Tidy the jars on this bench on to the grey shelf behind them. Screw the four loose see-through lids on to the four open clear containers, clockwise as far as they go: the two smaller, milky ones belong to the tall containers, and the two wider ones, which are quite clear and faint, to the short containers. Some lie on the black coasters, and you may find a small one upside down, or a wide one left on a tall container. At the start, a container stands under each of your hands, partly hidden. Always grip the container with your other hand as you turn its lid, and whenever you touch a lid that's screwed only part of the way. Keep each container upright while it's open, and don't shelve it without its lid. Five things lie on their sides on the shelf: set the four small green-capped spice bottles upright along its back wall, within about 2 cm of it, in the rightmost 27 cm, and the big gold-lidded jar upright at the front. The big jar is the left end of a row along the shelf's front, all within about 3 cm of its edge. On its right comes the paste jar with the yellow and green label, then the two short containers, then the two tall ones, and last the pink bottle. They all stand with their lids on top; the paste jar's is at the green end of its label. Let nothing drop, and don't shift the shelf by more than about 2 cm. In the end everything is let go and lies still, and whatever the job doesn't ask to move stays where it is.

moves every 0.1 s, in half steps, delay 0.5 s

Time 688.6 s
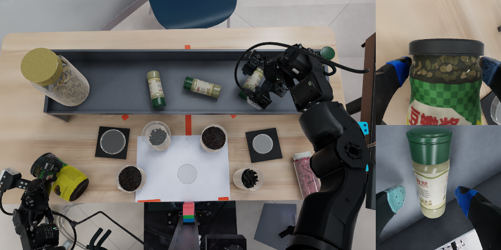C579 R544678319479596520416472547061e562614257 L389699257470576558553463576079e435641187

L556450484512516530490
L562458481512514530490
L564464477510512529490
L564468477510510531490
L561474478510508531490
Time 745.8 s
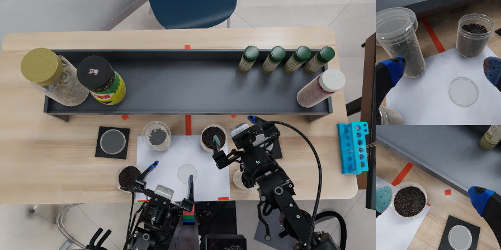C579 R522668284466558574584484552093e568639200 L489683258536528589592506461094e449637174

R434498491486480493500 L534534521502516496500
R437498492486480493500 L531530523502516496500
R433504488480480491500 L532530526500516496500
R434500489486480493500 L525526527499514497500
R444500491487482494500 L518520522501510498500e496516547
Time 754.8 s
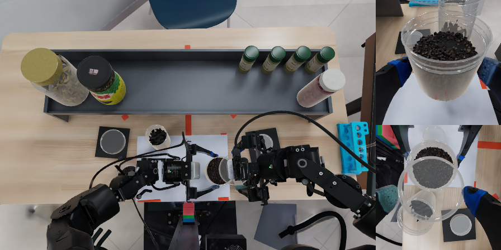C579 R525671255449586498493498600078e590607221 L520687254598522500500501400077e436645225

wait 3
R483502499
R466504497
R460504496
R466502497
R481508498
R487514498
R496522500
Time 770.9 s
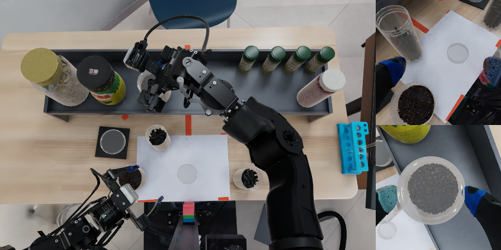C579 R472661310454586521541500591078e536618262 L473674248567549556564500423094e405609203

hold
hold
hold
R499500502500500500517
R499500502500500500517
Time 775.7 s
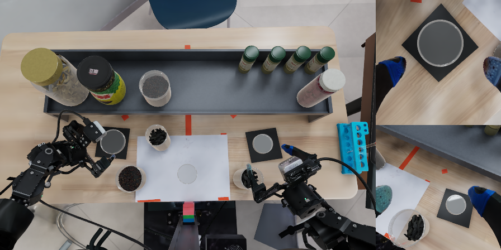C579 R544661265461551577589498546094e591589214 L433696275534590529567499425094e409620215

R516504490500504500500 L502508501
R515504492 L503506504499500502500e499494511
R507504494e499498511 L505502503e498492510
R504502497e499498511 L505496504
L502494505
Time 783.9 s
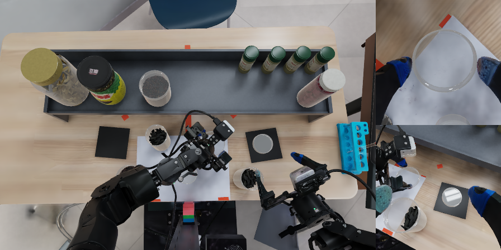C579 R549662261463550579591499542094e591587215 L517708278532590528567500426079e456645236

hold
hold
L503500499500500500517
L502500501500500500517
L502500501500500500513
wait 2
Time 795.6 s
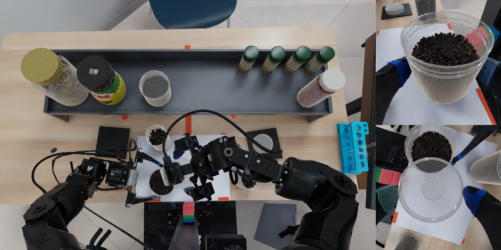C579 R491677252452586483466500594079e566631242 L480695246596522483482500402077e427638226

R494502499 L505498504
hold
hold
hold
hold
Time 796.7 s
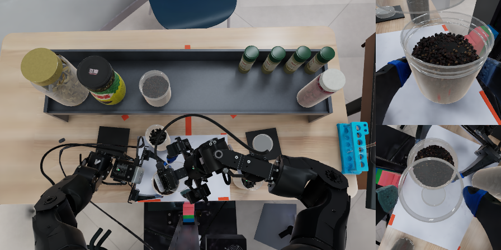C579 R487678250454586480459499591079e563632244 L483695246594522474474500404077e430639230

R500528496
R500528496 Le501504489
R500520496 Le501506489
R500516496 L503496504
R503518499
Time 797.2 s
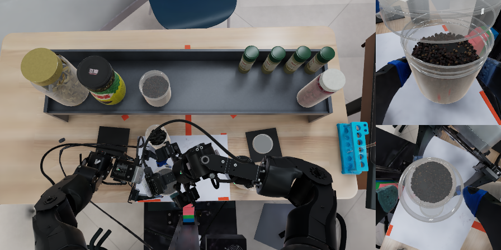C579 R481681248454587481459498591079e557635245 L483695246594521474474500404077e430639230

R504522500
R504516502 L497502496
R505516503
R505518504
R504516502 L502496501
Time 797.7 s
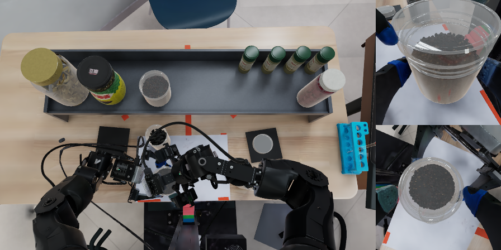C579 R479684247452586480459499591079e557636244 L483695246594522474474500404077e430640229

R505514503 L506494501
R506512505503516495490 L507492503500484496490
R508512506503530495490 L507492503500470496490
R505508503499538497490e509522458 L508490502501462494490
R509508504499538497490e507526452 L509490504501462494490
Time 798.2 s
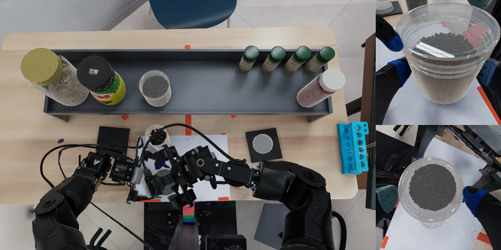C579 R478686246452585478458499591079e556637243 L481697245594524474473499404077e430640228

R506508505499540497490 L507488503500462496490
R509508504500538496490 L507490503500462496490
R507506503500538496490 L506488501501462494490e484490459
R510506502500538496490e499520451 L508490502501462494490e487490463
R509508500499538497490e496522447 L507490499500466496490
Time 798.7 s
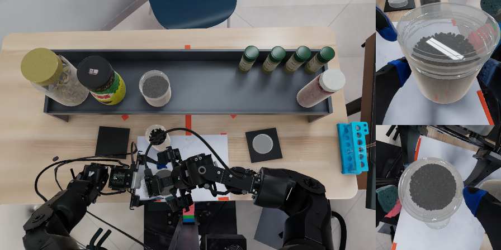C579 R478687246449585487474499597079e557640238 L481697246597525493493499400077e426640220

R508508497497538496490 L506492496499466497490
R508508502499538497490 L505490498500464496490
R507506499499536497490 L505492498500464496490
R508506497497536496490 L504498495498466499490
R509506500497536496490 L504498497498464499490
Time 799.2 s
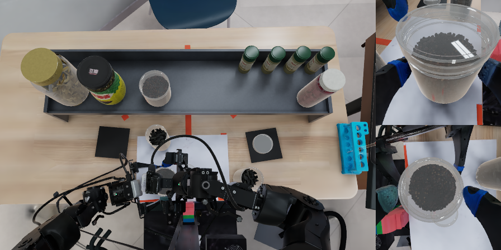C579 R478687247448585505509499600079e557644228 L482697247593524529530500405077e422638208

R507506499498522499490 L504498495498480499490
R508506497497508496490e498504481 L507498494
R508506502e497502488 L505498498
R508506502 L504498500
R508506502 L505498498
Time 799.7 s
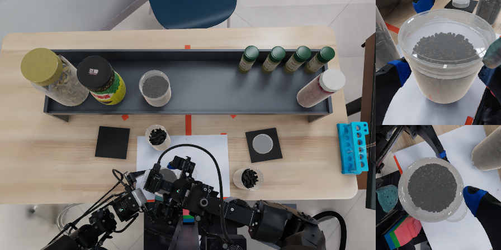C579 R478687248452585521539499592079e555647220 L481696248578522558560501420077e423638199

R508506502 L505498498
R506506501 L505498498
R506506501 L503498499
R506504501
R506504501
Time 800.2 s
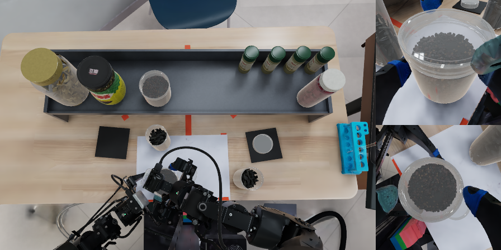C579 R478687247453586522542500591079e554648218 L481696247576523561562500422077e424638196

R504504500
R504504500
R504498500501500498516
R504492500501500498516
R504492502500500500512
R495488502 L490518498497498507490
R495492502 L492516498497498505490
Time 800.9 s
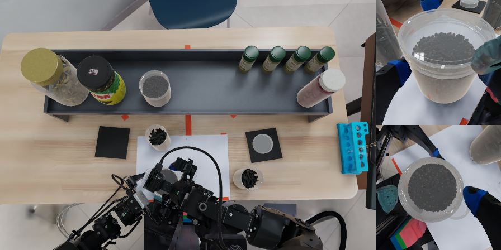C579 R479687247453586522542500591079e554648217 L482696247577523560562500421077e424638196

R494492499501486503500 L495510497498512504490
R494492499501472503500 L499506497499528502490
R496494503501466503500 L498502499500538500490
R496494503501466503500 L492504503501536503490
R496494503501466503500 L493504501501536503490
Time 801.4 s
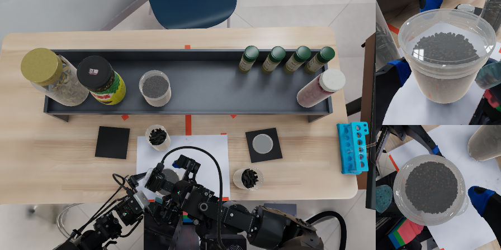C579 R480687248456587522543499590094e555648218 L483694247578520559561500421077e423638198

R495494502501464503500 L496502500501536503490
R496496500502464501500 L495504502501536503490
R496496498502464501500 L494504504501536503490
R495496497499464502500 L494504504501536503490
R496496500499464502500 L498502504500534500490
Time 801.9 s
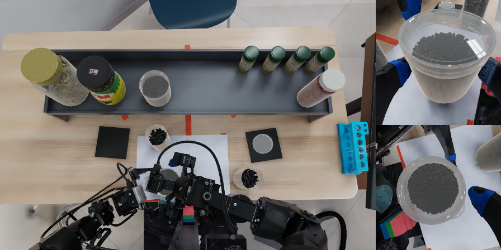C579 R480687247451587509517500599094e556646224 L484694247592519535535499406077e422638205

R496496500501464503500 L498502504499534502490
R493494497501464503500 L498504504499536502490
R494494495499464502500 L498502504502536501490
R493494497499464502500e493476548 L498502504501536503490
R494496499501478503500e498480537 L496502505499520502490
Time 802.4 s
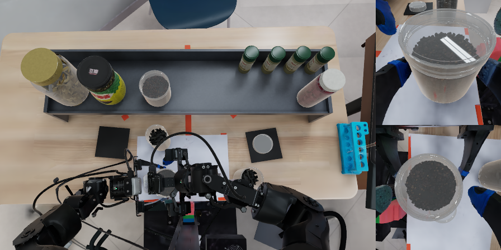C579 R480687247451587495489500599094e557644230 L483695246598521506506500400077e423638216

R496496500501492503500 L497502507
R494496493 L496504500
R494496493 L499504497
R494496493
R494496493
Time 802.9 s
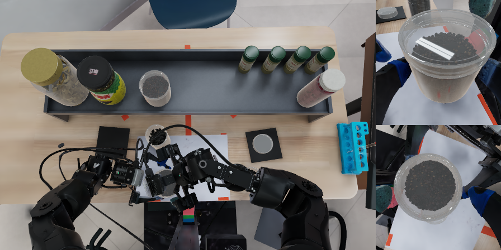C579 R480687247454587481462500592094e555641238 L483695245595521476475501403077e428639227

R495496496
hold
hold
R499498497500498500470
R498498499500498500470
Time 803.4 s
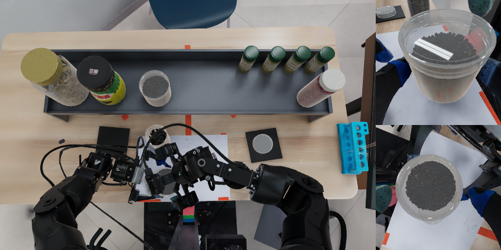C579 R480687247454587481460499592094e555640240 L483695246594521475474500403077e430640229

R500500500500500500482
R499500502500500500486
R499500502500500500487
R499500502500500500487
R500504500
R500512500
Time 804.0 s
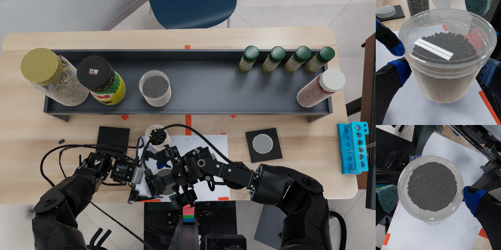C579 R480687246454587480460500592078e555640240 L483695246594522475474500403077e430640229

R500510500
R500508500501516498490 L502498501500484500490
R502506501501528498490e511504485 L501496503501470498490
R501502498499534502490e513506477 L505490498500464496490
R502502501500536500490 L504492500500464496490
R503502499498536499490 L505492498500464496490
R502500501500536500490 L504492502502464496490
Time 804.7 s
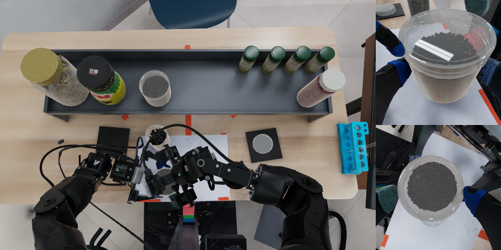C579 R480688247454587482462499593078e556640239 L482697246595524479478500402077e429639227

R502500501500536500490 L504492502501464498490
R503500499498536499490e496520452 L504492497499464497490
R502502501498536499490e493522448 L503492499500464496490
R503502499498536499490 L503494499501464498490
R502502501500536500490 L503494499501464498490
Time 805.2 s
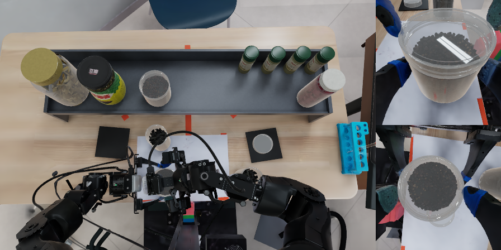C579 R479688247449586497492499600078e557643233 L482697247597523510511500401077e423639215

R504500502500538500490 L502492501501464498490
R505502504500538500490 L502494501501464498490
R500500500500500500490 L500500500500500500490
R500500500500500500490 L500500500500500500490
L497498505
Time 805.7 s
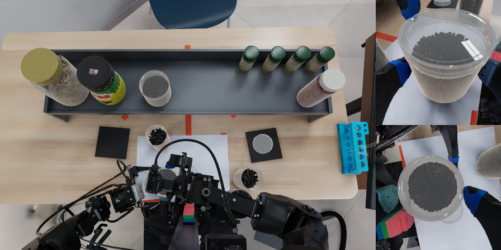C579 R479688247450586511521499598078e556646224 L482696247588523541542500409077e422638204

R503502495 L501502494
R502496501500498500490 L501500498500506500490
R501488503500492500490 L500500500502512501490
R501486503500490500490 L497500501501512503490
R499490497500492500490 L498500499501508503490
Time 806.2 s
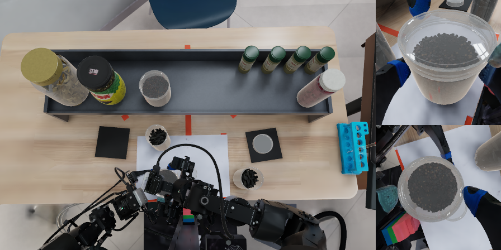C579 R479688246452586515529499596079e556647222 L482697246584523549551500414078e423638200

R499494497 L499502497
R496496498 L496506498
R496496498 L495506497
R497496496 L497504496
R497496496 L497504496
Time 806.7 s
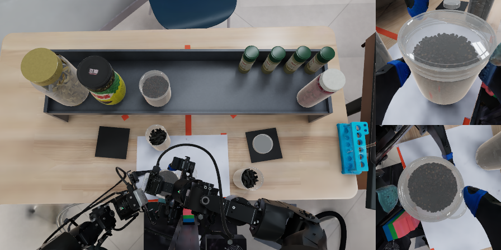C579 R480687246453587513525499597079e556647222 L483695246586521546547500412078e423638201

R496496498 L496504498
L496504498
L498504499
L498504499
L498504499
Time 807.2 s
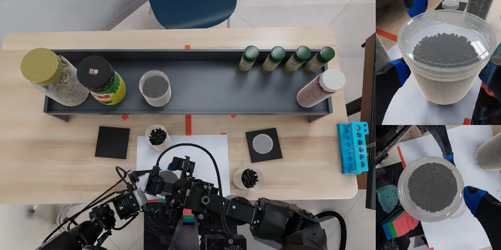C579 R480687246453587513525499597079e556647222 L483695246587521545546500411078e423638201

L498504499
R498498499499512502490 L498504499499488502490
R498498499499524502490 L497504501499476502490
R497498501501522503490 L497504501497478501490
R497496505501512503490 L496502505497488501490
R498496510501508503490 L496502509500492500490
R497496512503508504490 L497500512500492500490
R497494512503508504490 L495502511500492500490
R497494512503508504490 L495502511500492500490
R498496510501508503490 L495502511498492499490
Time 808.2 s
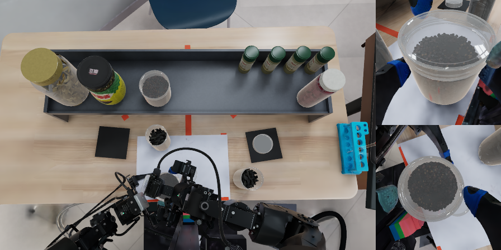C579 R480687244454588515530500595079e555647220 L483696244584523550551501414078e423637198

R498496510501506503490 L495502511498492499490
R498496510 L495502511498492499490
R498496510 L496502509498492499490
R498496508 L496502509498492499490
R499498506 L496502509498492499490
R499498506 L496502509498492499490
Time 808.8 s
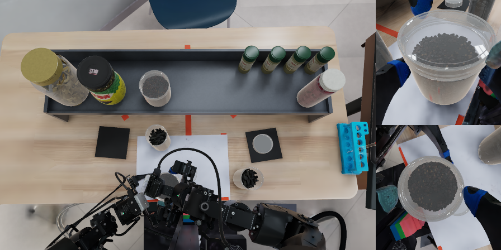C579 R480687244454588515532500595079e555647220 L483696244584523550551501414078e423637198

R498498504 L496502509498492499490
R498498504 L497502507498492499490
L497502505498492499490
L497502505496492498490
L497504505496492498490
L497504505496492498490
L497504505496492498518
L498504504496492498518
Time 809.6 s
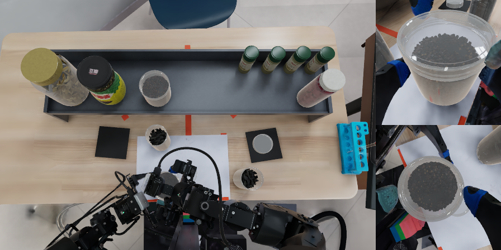C579 R480687245454587516533500594079e555647220 L483695245584522550551502414078e423637198

R507506494502494496490 L501500498496498498513
R514516484497492492490 L504496497
R511514485497494492490 L504494502
R510512489496496494490 L501494503
R507510490 L501494503
R503506493 L491494496
R501504494 L479490488
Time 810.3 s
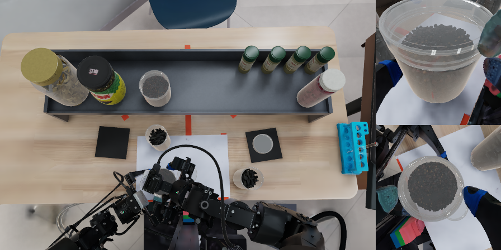C579 R478685247451585519535500594079e555647220 L482697246581524553554501416094e423637198

R502502496 L469490481
L461488479
R511478519 L458486480
R520456536500502500490 L457486479
R515458543505504503490 L470490488
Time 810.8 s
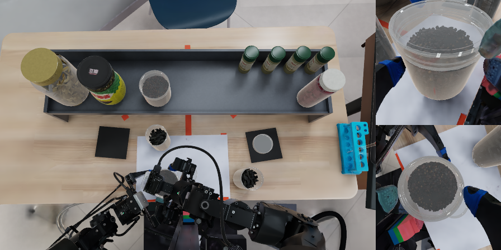C579 R479686246453586518534499594079e555647220 L482696245582524552554500416094e423637198

R519460544505504503490 L472488493498496504500
R530460545 L470484497498496504500
R537452562504506500490 L465482495499498506500
R536454564504506500490 L468480503497496507500
R536458559 L469476510497496507500
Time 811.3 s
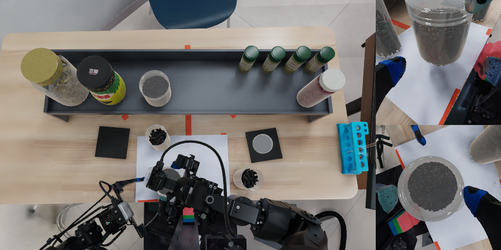C579 R482682249454587516534500594079e557646222 L473694239582524552554500416094e418632196

R539458563 L471474510497496507500
R527474541e527470533 L481484507
R522470543503506499490e522468537 L483486508497500505500
R521462545 L476484513497498507500
R523450564504506502490 L468478516497496507500
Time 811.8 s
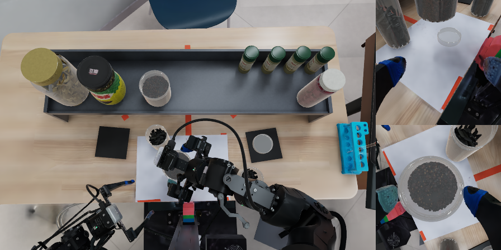C579 R490672261454587517535501593079e561642229 L465690238579529554557499418094e413624195

R517450568504506502490 L472478513497498505500
R511454570503506499490e504454553 L474480512497498505500
R504452571e502448556 L473480514497498507500
R507466574 L474480512497498507500
R510480578 L476480513497498505500
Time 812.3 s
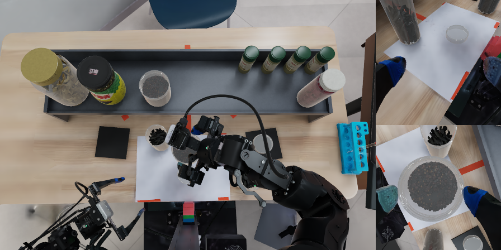C579 R495665270454587517537501593079e564636237 L460686240576535555559499419094e409618197

R505484573500504500490 L479482512497498505500
R505488578e489460537 L479484512497498505500
R507494579e487458536 L476482513497498505500
R511500561 L481486511
R512506550498504499490 L484486510497500505500
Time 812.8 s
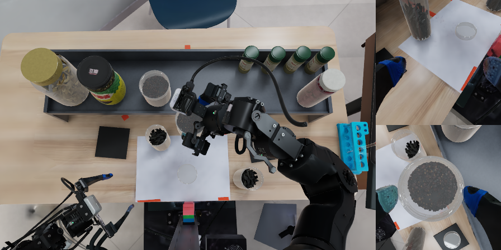C579 R498655288455587519539500592079e563627248 L452681243573541555561499421094e406609201

R507508545 L484486510497498505500
R508508539 L487486509
R510514525502504501490e504486506 L490490506
R511518514e510488502 L492490507499500502500
R515518509 L489492508
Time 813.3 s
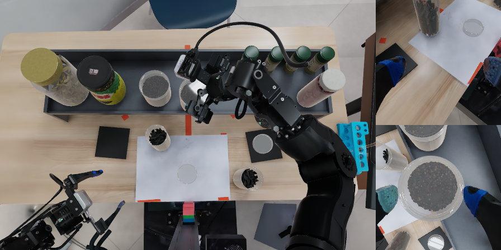C579 R500654304455587520540500592079e560621255 L447678245570546555562499422094e404603204

R511512510 L493492506499500502500
R504510506 L496494505
R501514503 L496494505
R502516501 L496494503499498502500
R502516501 L494494504
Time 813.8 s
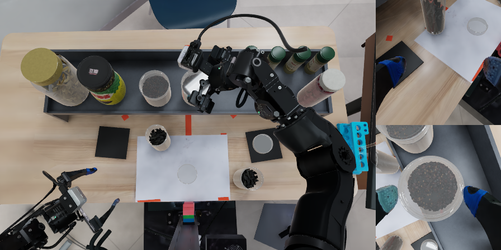C579 R502658309455587520541500591079e559619256 L444676246568549555563500422094e404599207

R500514500 L496494503
R500508500
hold
hold
hold
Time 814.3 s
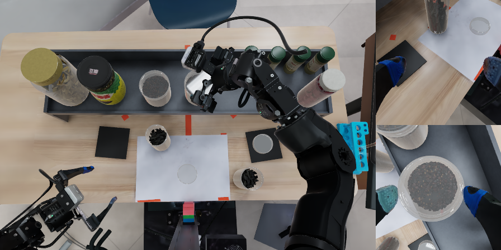C579 R503661310455587521542500591079e559620256 L443675247567550556564500423094e403597208

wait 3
R499500502500502500517 L502500501500500500494
R499500502500502500517 L500500500500500500494
R500500500500500500512
hold
hold
